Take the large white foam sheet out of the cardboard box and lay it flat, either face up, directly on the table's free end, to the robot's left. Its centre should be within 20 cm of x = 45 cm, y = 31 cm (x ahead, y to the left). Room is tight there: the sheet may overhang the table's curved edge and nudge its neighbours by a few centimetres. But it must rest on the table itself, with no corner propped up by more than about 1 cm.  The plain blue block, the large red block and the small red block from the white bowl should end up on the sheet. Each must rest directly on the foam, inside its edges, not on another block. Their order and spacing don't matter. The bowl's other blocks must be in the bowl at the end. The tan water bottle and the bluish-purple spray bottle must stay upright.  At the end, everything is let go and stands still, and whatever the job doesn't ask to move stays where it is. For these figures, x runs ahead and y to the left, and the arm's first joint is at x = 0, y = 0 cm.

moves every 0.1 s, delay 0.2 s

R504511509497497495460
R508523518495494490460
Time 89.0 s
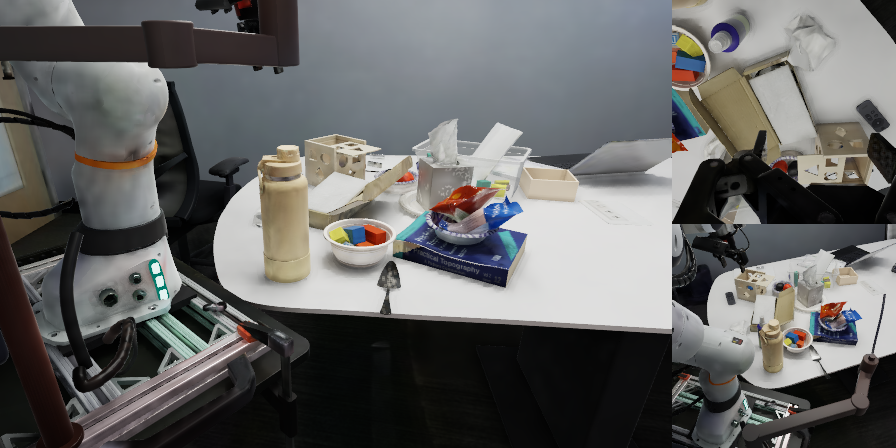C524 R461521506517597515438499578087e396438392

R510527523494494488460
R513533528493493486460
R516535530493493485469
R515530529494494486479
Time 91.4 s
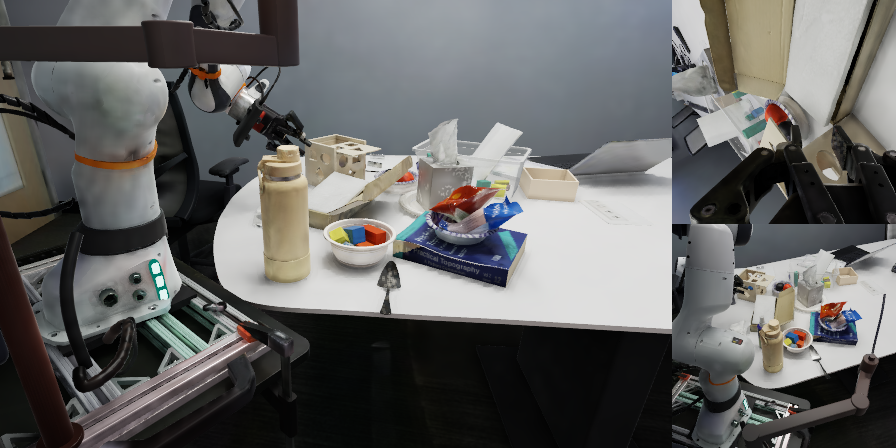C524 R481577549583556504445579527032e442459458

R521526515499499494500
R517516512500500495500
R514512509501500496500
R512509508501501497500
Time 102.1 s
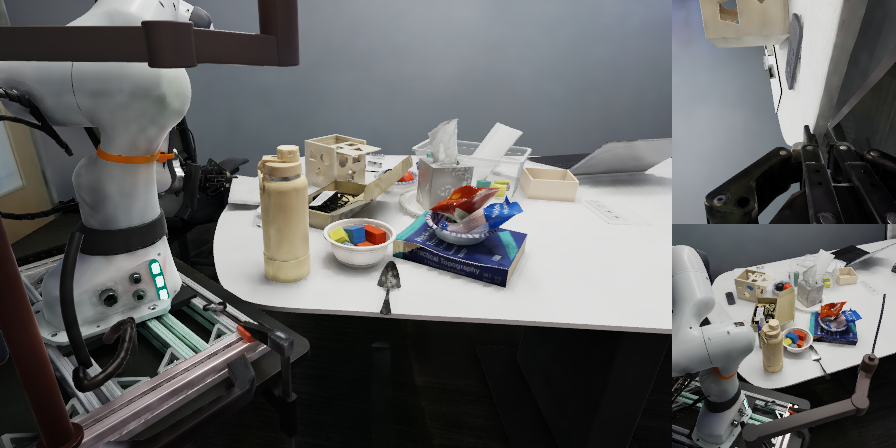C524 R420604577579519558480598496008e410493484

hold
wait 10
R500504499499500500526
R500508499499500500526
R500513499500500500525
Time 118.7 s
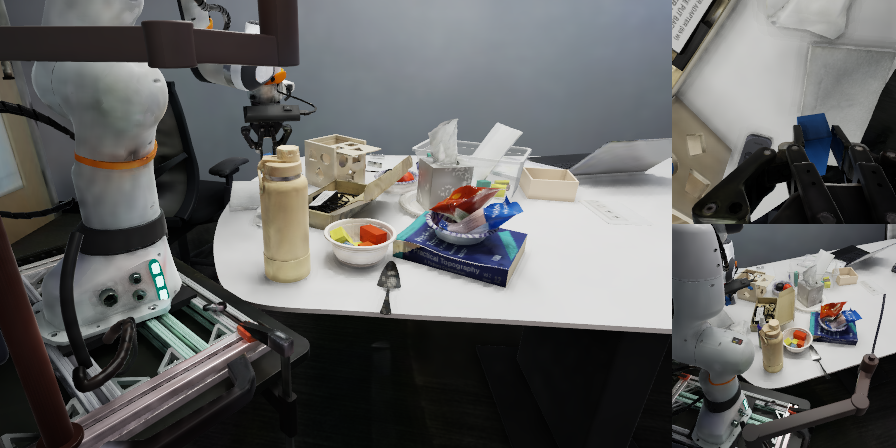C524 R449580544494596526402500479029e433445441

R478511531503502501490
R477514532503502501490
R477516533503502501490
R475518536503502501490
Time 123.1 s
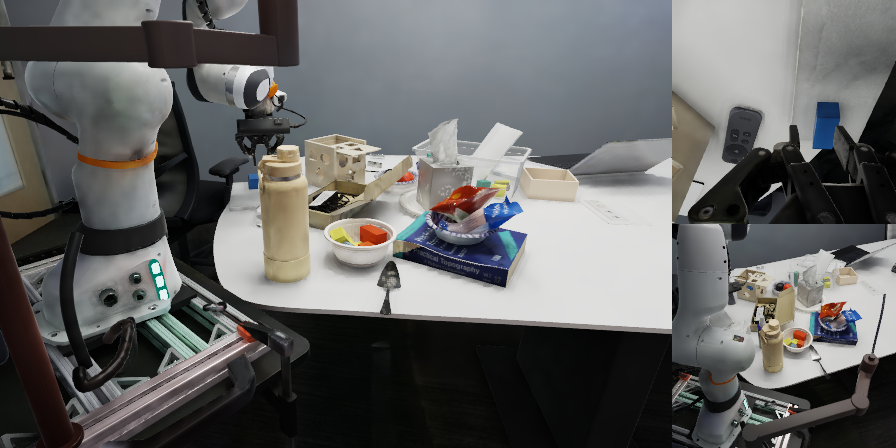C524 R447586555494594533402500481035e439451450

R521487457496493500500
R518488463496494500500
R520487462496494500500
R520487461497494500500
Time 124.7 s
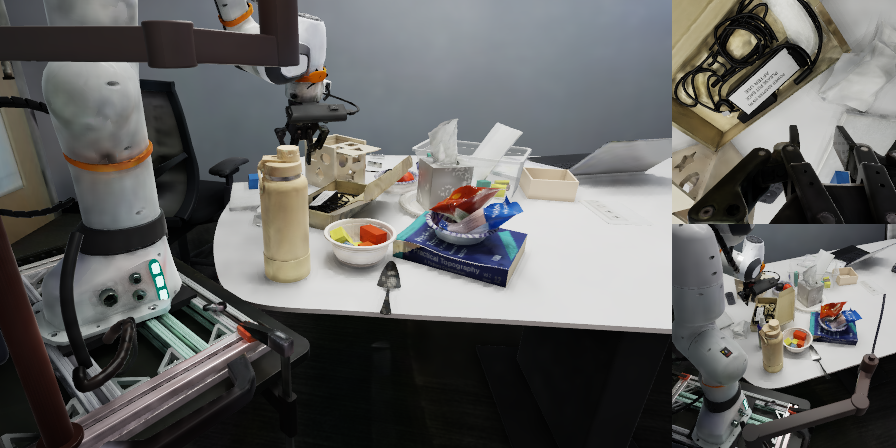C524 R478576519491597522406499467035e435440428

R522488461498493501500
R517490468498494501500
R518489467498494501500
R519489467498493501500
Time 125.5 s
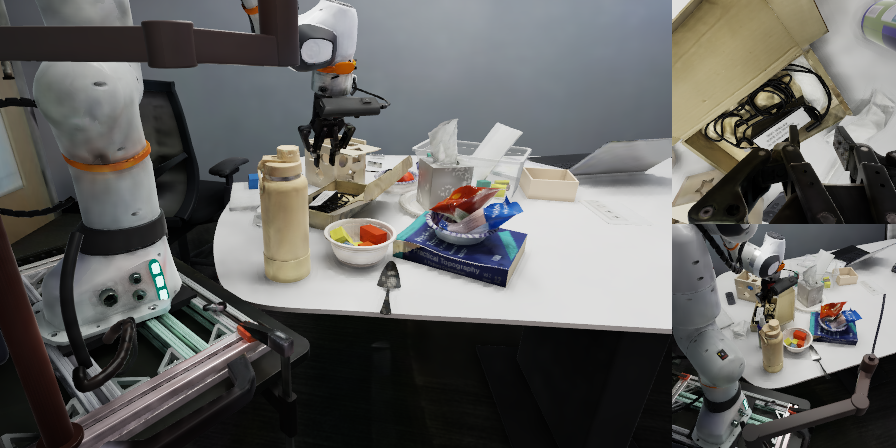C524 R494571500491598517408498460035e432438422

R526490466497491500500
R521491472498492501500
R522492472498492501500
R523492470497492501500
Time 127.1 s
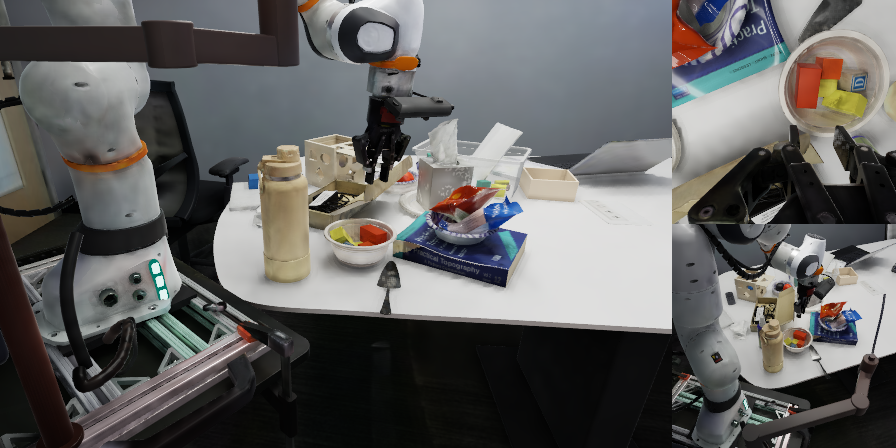C524 R521572465490600502418493444035e440439417

R500522499501496501500
R498521499502496501500
R497519498502497501500
R497516498502497500500
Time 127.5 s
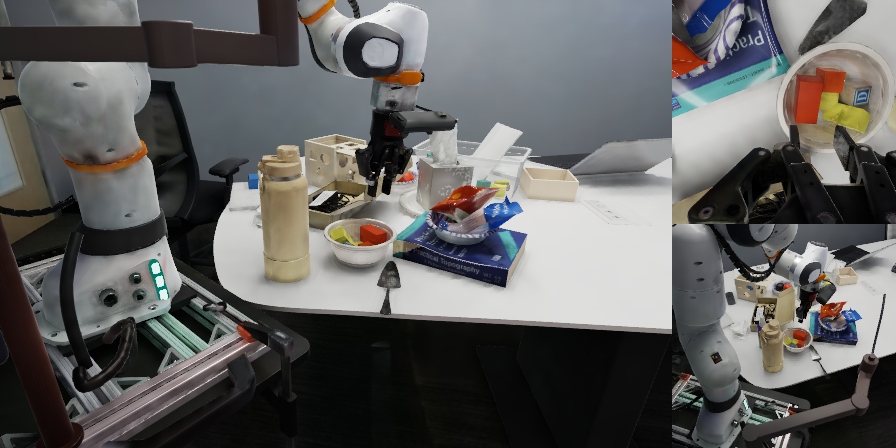C524 R521578464490599502418492443035e445441417

R497514498501497500500
R497513498501497500500
R497513498501497500500
R498512498
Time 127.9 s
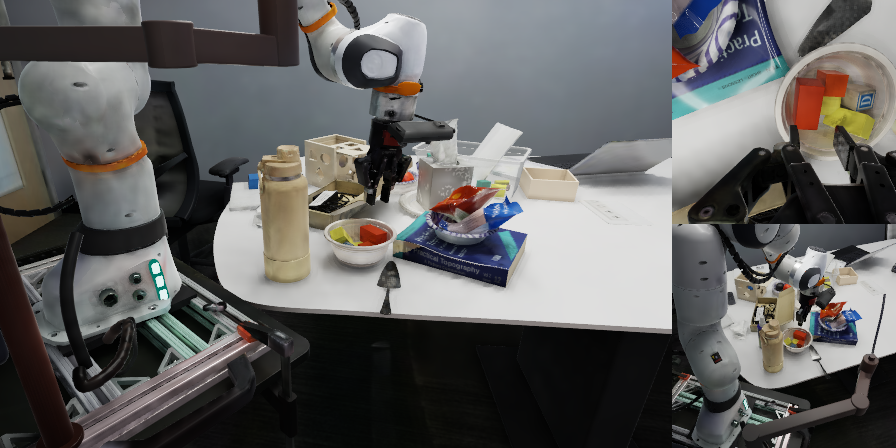C524 R521582463490599502419492442035e447442418

R498510499
R498507499
R499505500
R499504500
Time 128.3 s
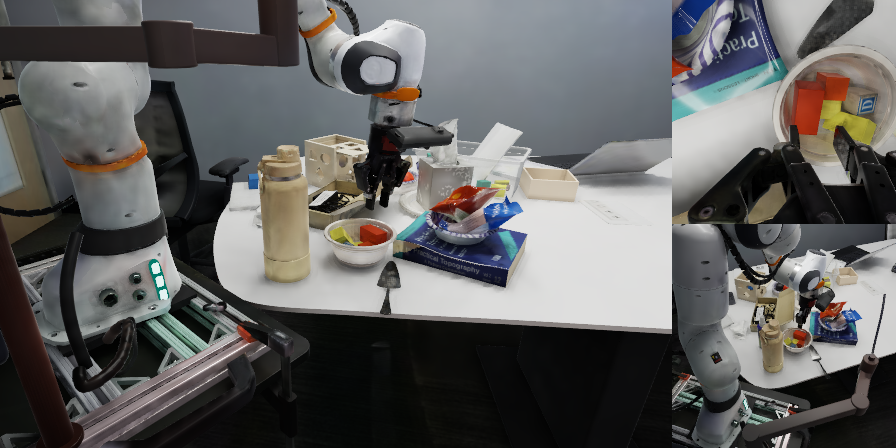C524 R520584463490599502419493442035e448442418

R499504500
R499504500
R499503500
R499502500
hold
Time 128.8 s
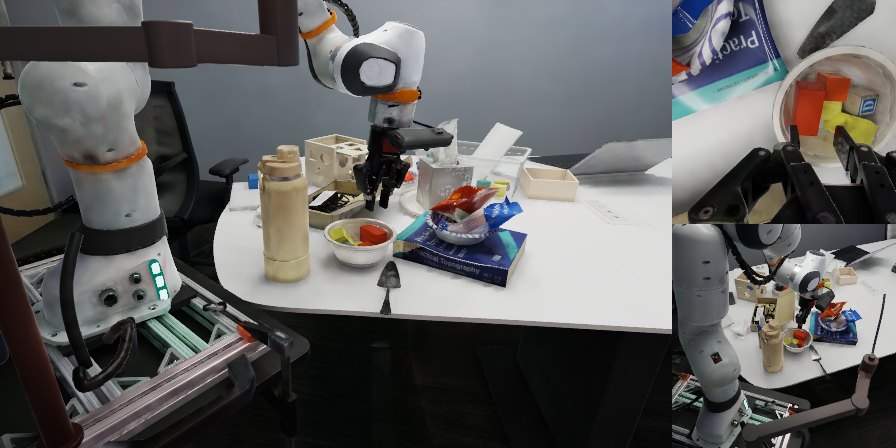C524 R520584463490599502419493441035e448442418

hold
hold
hold
hold
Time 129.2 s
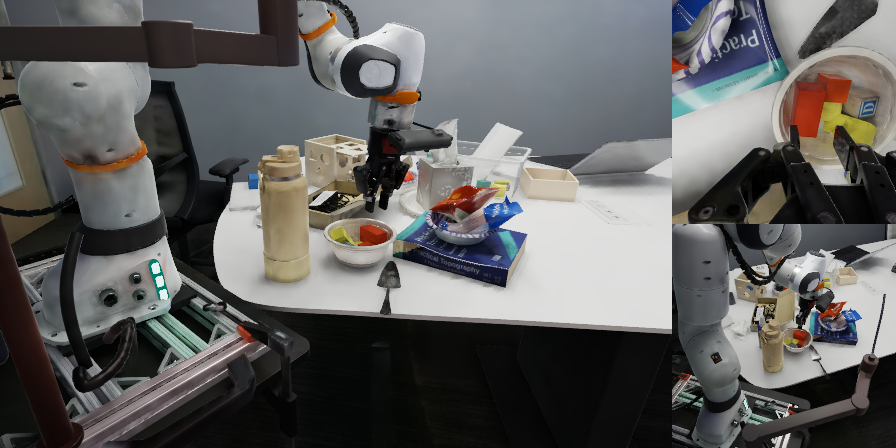C524 R520585462490599502420493440035e449442418

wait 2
R498511501501502499500
R497520501501502498500
R496524501501503497500
R496525500500503498500
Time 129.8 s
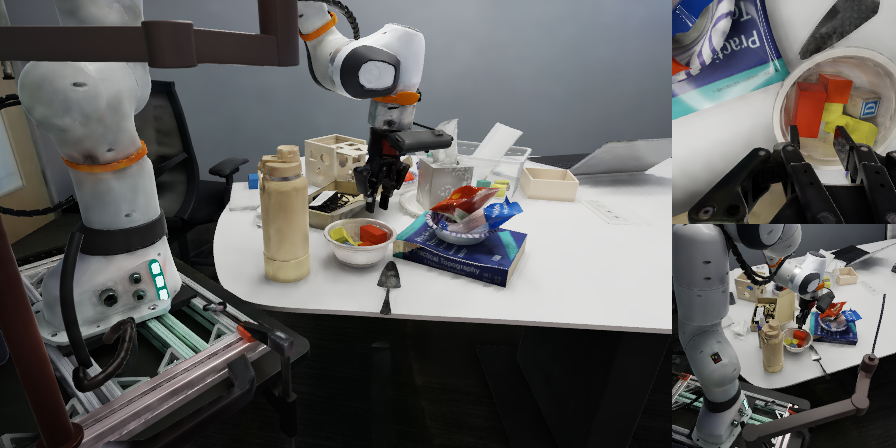C524 R520586463491600503420495441035e449443418

R498521500499503498500
R499517500499503499500
R501514500498503498500
R501510500498502499500
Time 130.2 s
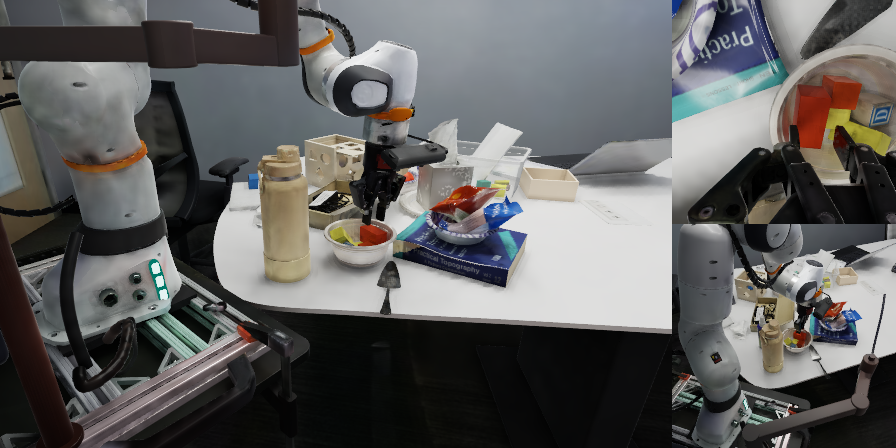C524 R519593463492600505419497442035e453444418

R501509500498502499500
R500509500
R501510500
R500511500498502499500
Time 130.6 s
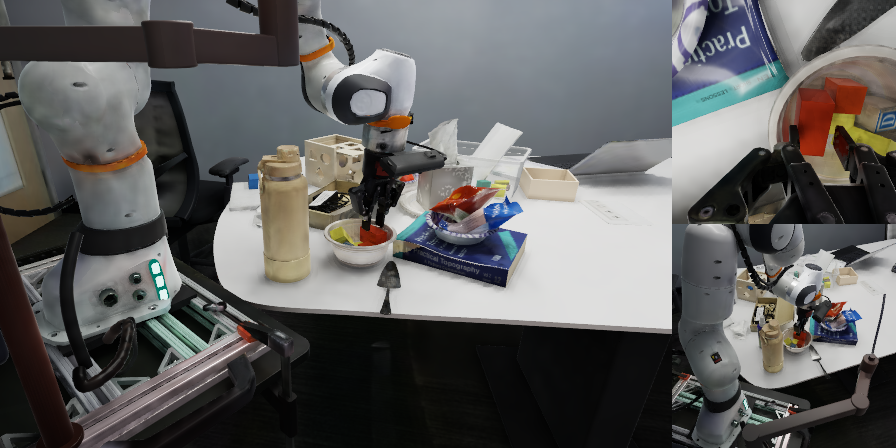C524 R519596463493600506419497442035e455446419

R500509500498502499500
R500506500
R501503500497501499500
R501502500497501499500
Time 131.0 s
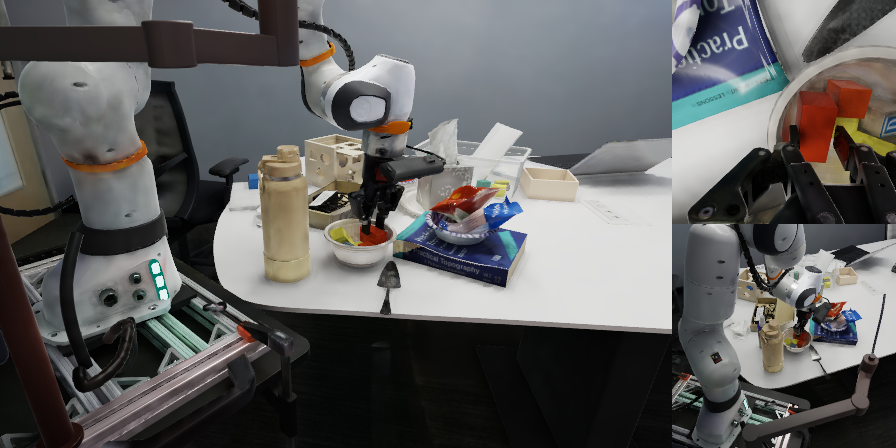C524 R519598463493600506418497442035e456447419

hold
hold
hold
hold
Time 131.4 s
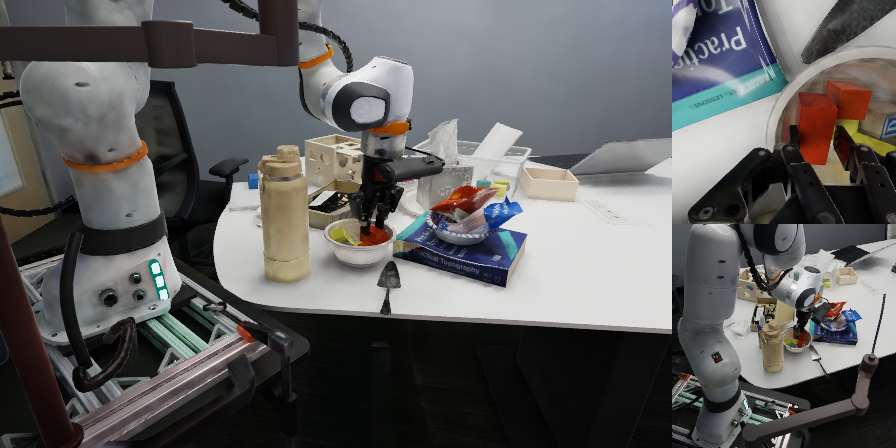C524 R518598463493600504418497443035e457447419

R502500500
hold
hold
hold
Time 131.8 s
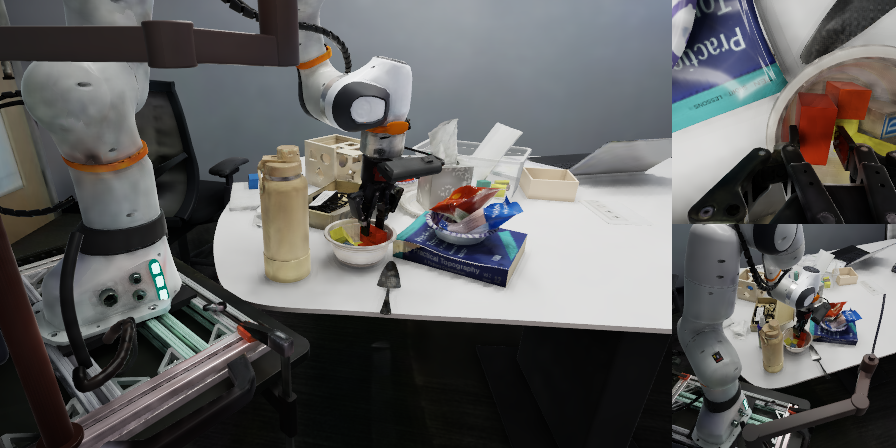C524 R519598463494600503418497443035e457447420

hold
hold
hold
R499500500500500500465
R499500500500500500465
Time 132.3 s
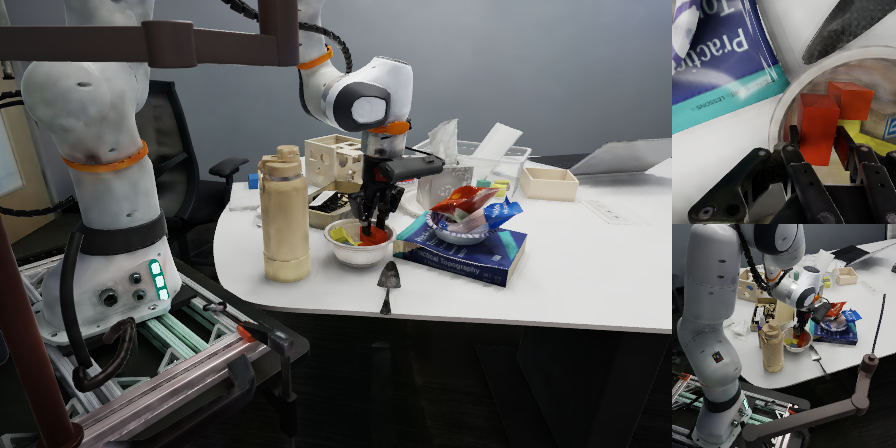C524 R519599463494600504418497443035e457447420

R499500500500500500468
R499500500500500500471
R499500501500500500471
R499500501500500500471
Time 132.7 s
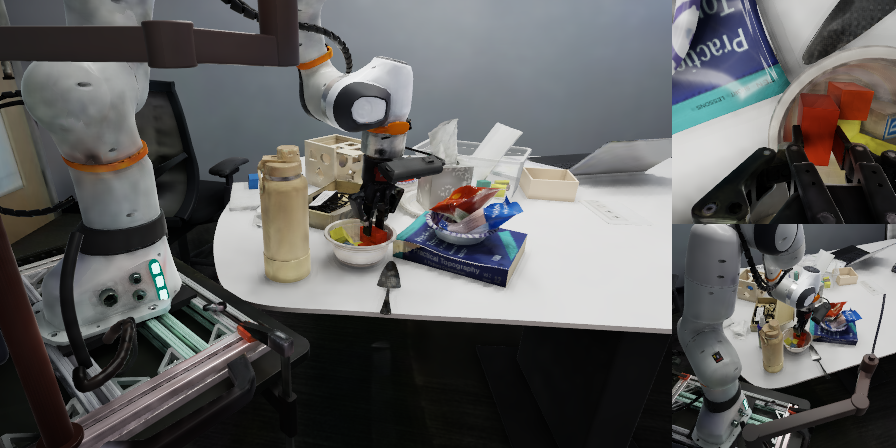C524 R519598463494600503418497443029e455446419

R499494501
R499487501
R503468499
R505449497
R507432495
R506424493
R503421494
R500422497
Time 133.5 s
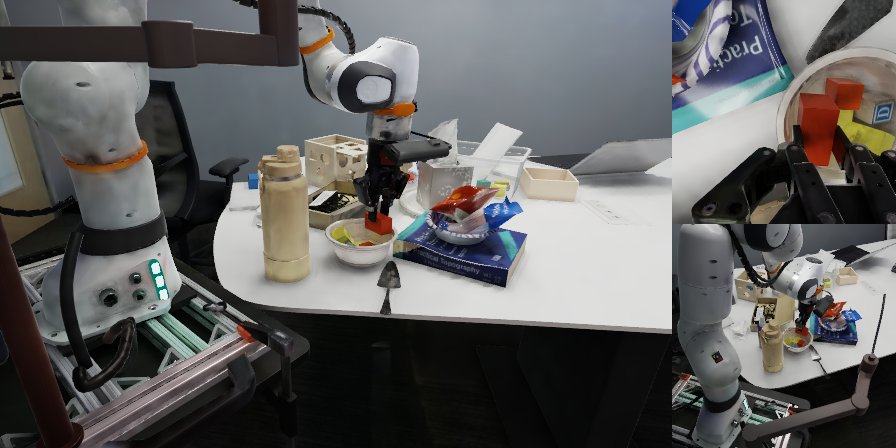C524 R523582463495600503417497445029e447442418

R491432515
R483441532
R474464541502499502490
R469483544502501502490
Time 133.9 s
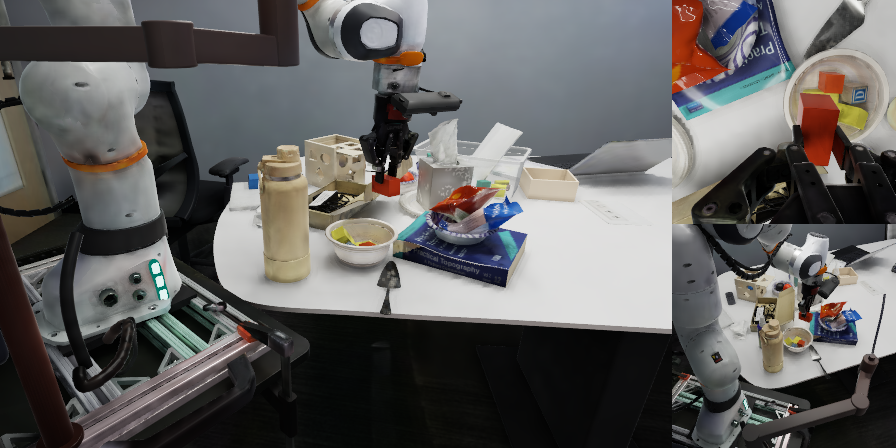C524 R524565465495600502417498444029e437438417

R466496542502503502490
R472501530502503502490
R471504527502504502490
R469507526502505502490
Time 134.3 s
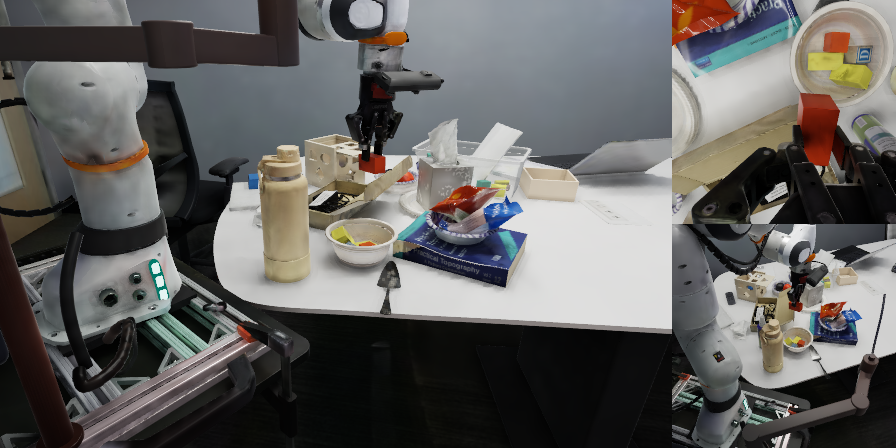C524 R515561480495600503417497445029e433437418

R466509530502506501490
R471508526502505500490
R469509526502505500490
R468510526503505500490
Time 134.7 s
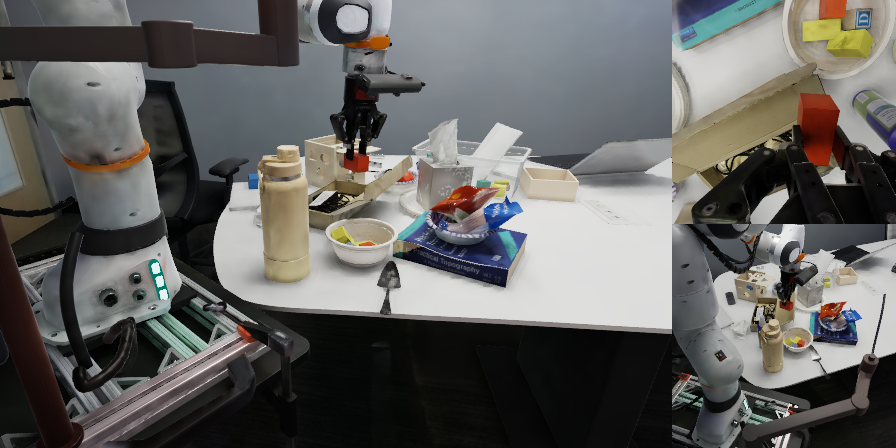C524 R507563488494600503415497448029e431437420

R464511528503506500490
R470509523503505500490
R468510523502506500490
R467511524503506501490
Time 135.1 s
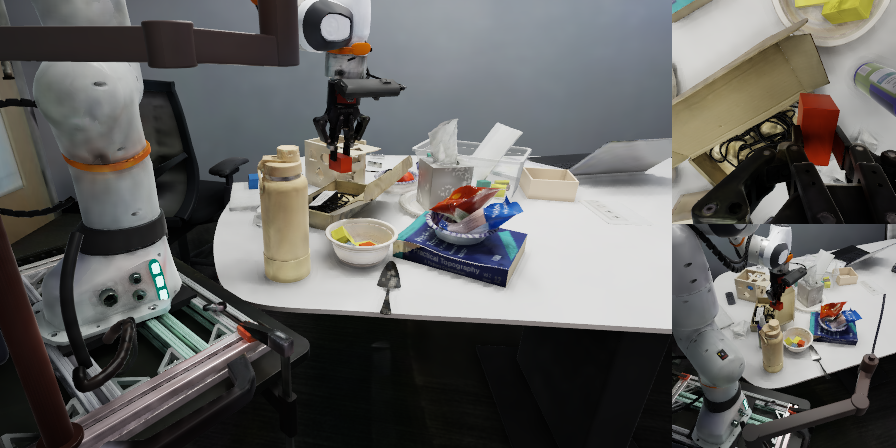C524 R497566496495600505412498452029e430437421

R464513527503507501490
R469511522503506501490
R468511522502506500490
R467511523502506500490
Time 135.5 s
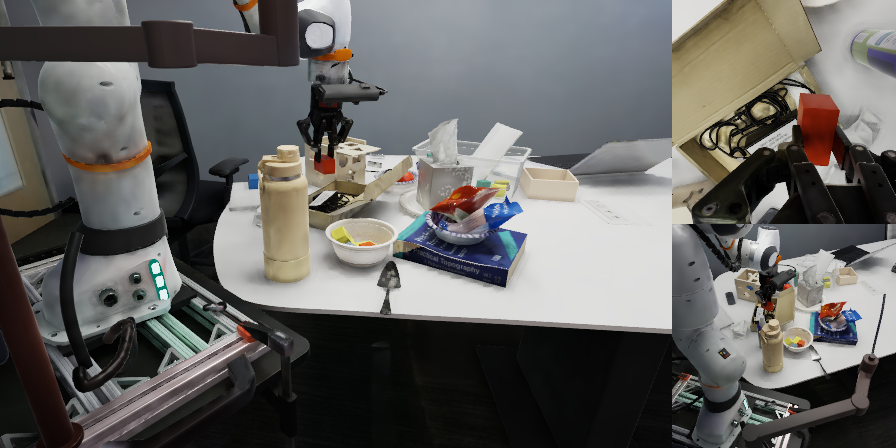C524 R489569502495600506410498456029e430437423

R464513526502507500490
R471511521502505500490
R471512521502505500490
R471512522501505500490
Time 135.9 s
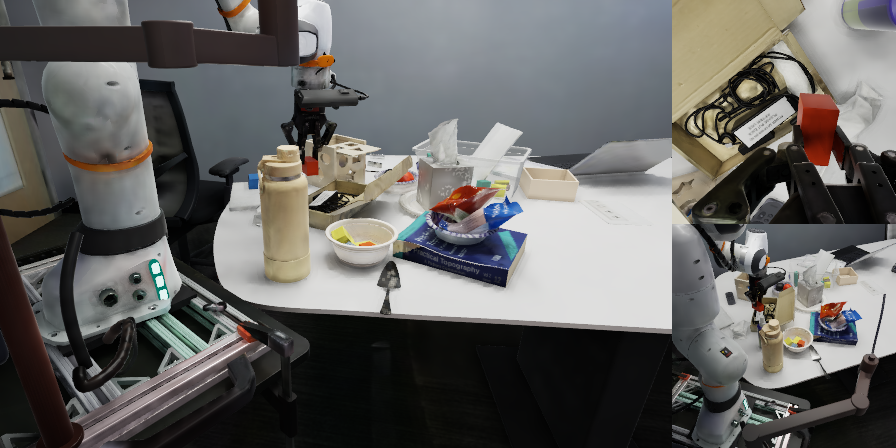C524 R479572510495600508408498461029e430438425

R467514524501506500490
R472512520501505500490
R471512522501505500490
R470512523502505500490
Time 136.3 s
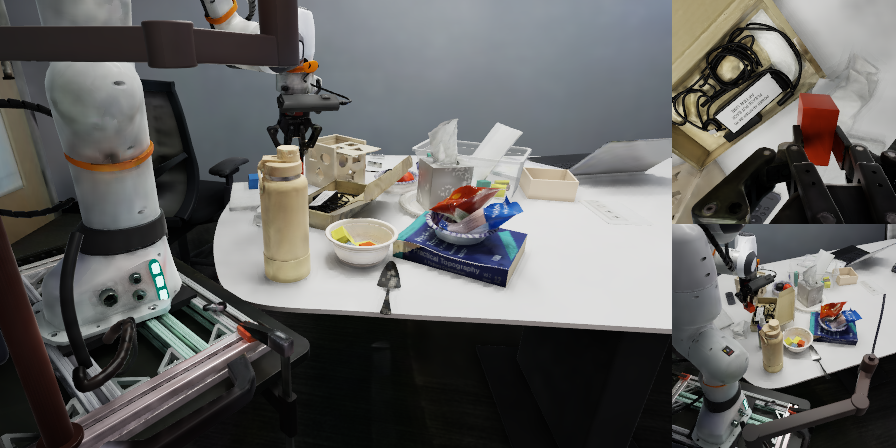C524 R470575516495600509406499466029e431439427

R467513527502506500490
R472511523501505500490
R471511524501505500490
R471511527502505500490
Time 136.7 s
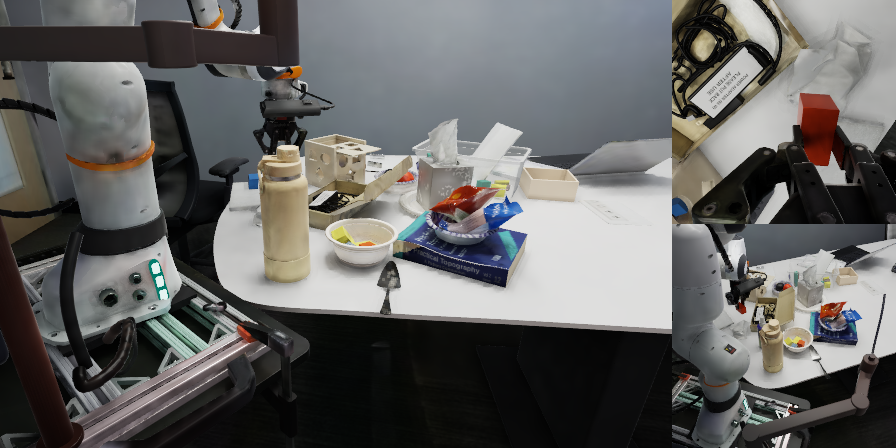C524 R460579523497599510404499470029e433440431

R468512530502506501490
R474510525501505501490
R475513525501505501490
R475515527501506500490
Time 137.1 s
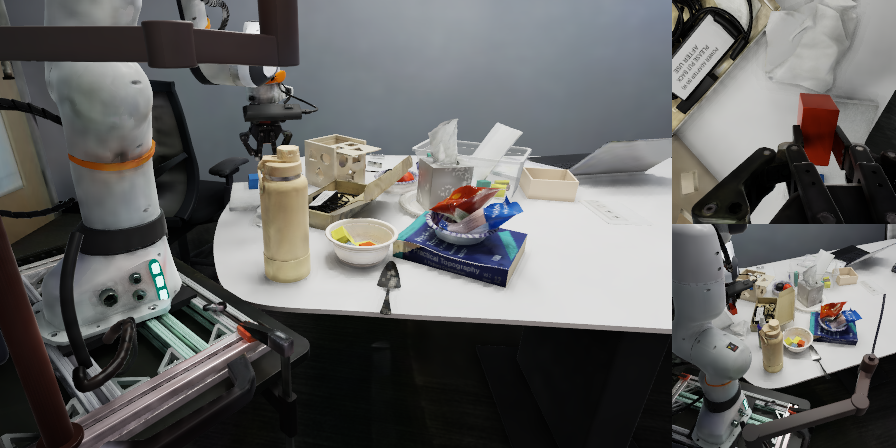C524 R450582530497599511403500475029e435442436

R472518529501506500490
R479514522501504501490
R485519517501503501490
R493522513501503500490
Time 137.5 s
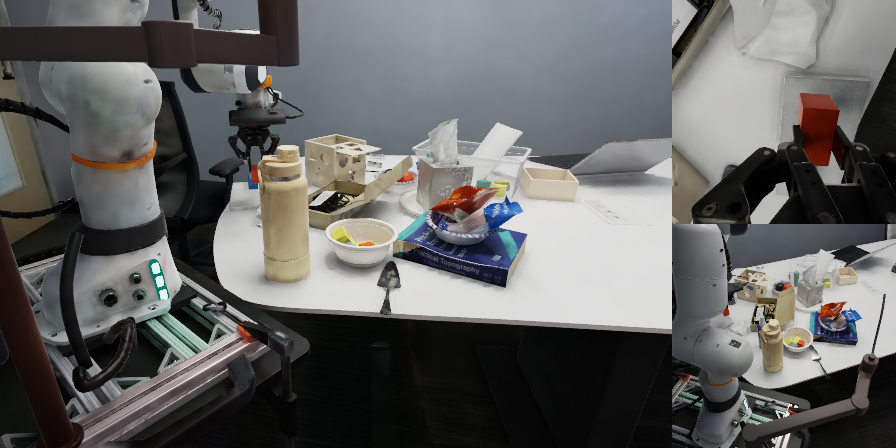C524 R441586537498599511402500480029e436445441

R496525511
R497521509
R498519507
R501515506
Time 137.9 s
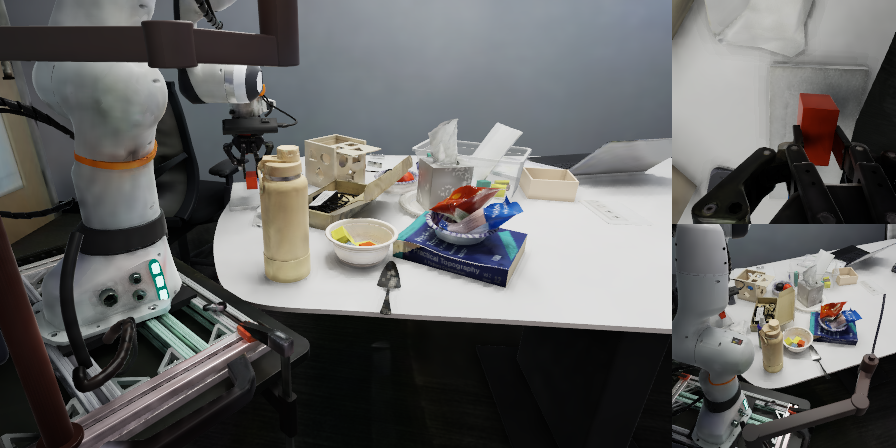C524 R439593539498599512402500482029e438449447

R502513505
R503511504
R502510504
R502510503
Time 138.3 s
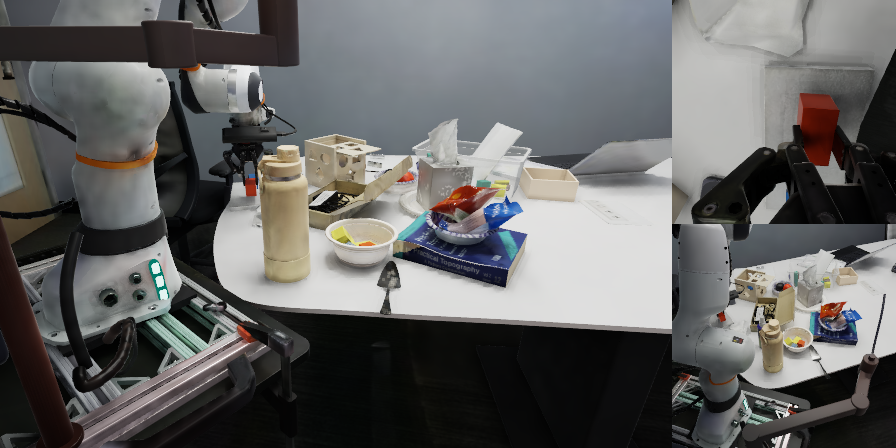C524 R438597540498599512402500482029e439452451

R502510503
R502508503
R502505503
R502502503
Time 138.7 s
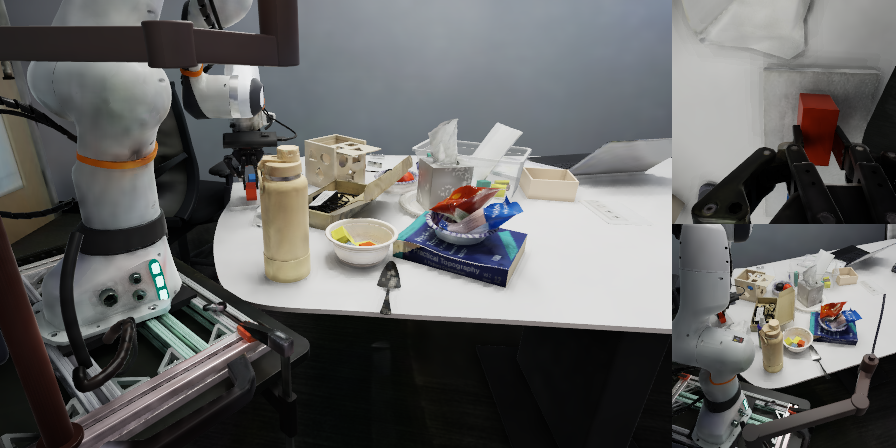C524 R438600540498599512402500482029e440453452

R502500503
R502499503
R502499502
hold
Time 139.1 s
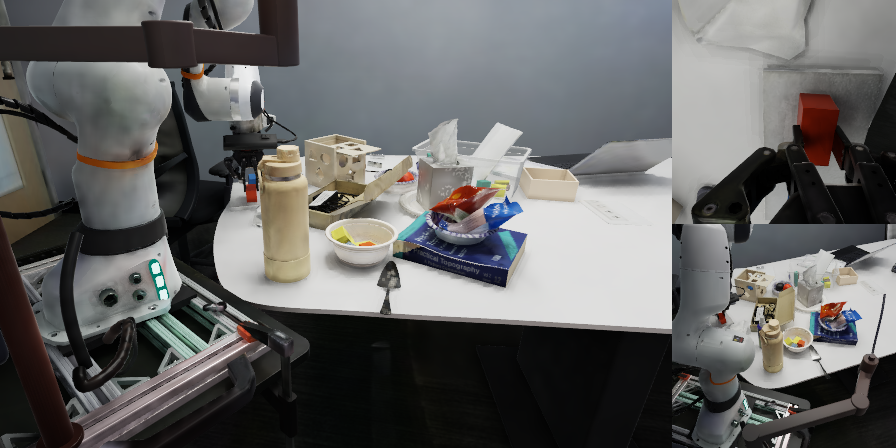C524 R439601540498599512402500482029e440454453

hold
hold
hold
R500500500500500500516
R500500500500500500516
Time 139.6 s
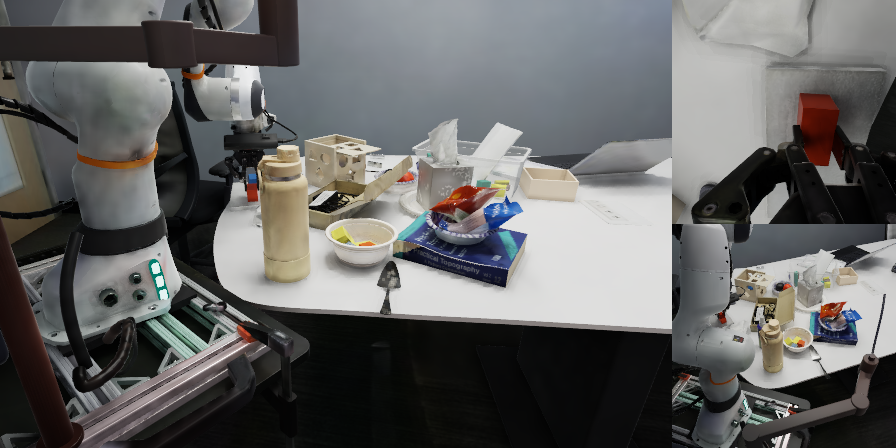C524 R439601541498599512402500482029e440454453

R500499500500500500516
R500499500500500500509
R500490499
R500480498
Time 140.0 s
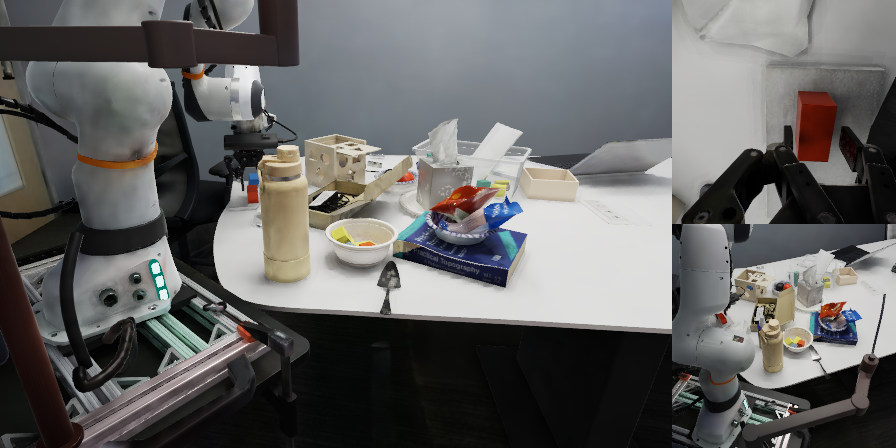C524 R439600541498599512402500482045e440453453

R507464492500499500491
R513449485499498500491
R524452472498496499493
R532461461497494498500
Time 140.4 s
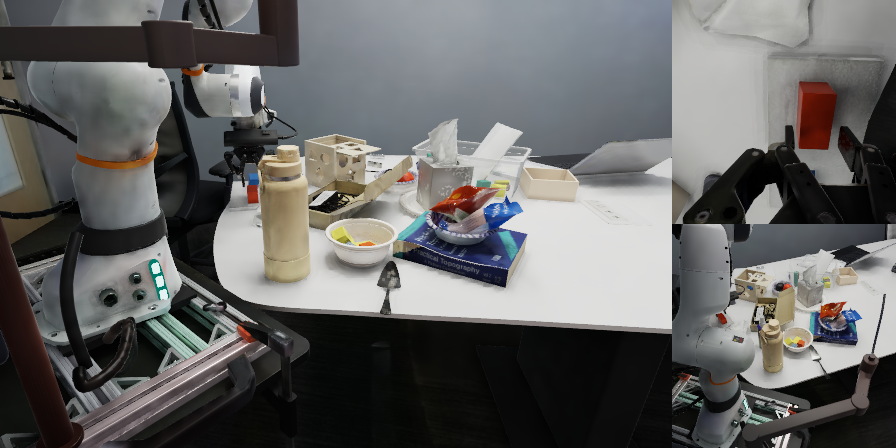C524 R440595543497599514401500483036e439451449

R535472454496493498500
R524483460496493498500
R523485461497493499500
R523485462497492499500
